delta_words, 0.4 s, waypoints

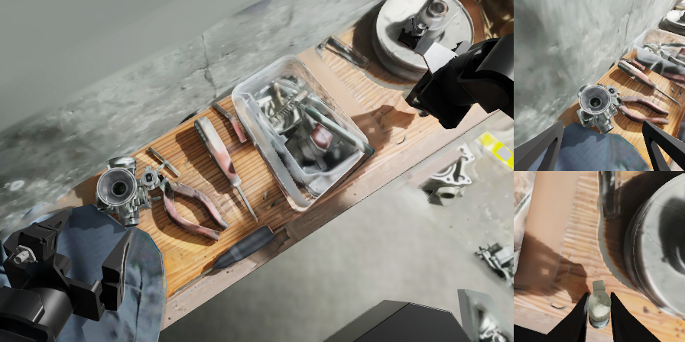R 235 650 273, -28 94 22, 63 1 78, 21. L -193 566 66, 25 53 81, 96 0 -29, 79. Camera 691, 0 97 24, 100 0 0

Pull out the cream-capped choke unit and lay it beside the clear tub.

R right 4 down 6 away 2 tipright 1 open 29 L left 2 near 3 tipnear 1 tipright 1 open 1
